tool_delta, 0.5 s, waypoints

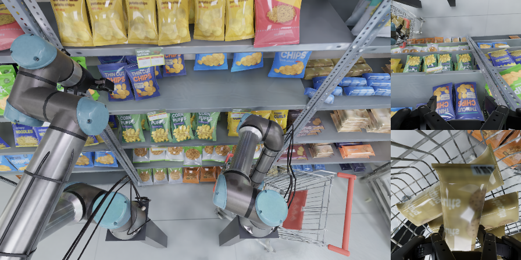R 332 1550 458, 17 92 -35, 80 8 59, 60. L -343 569 521, 1 89 45, -100 1 1, 88. Camera 877, 1 85 53, 100 -1 0

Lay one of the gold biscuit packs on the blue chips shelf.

R502500504500500500499
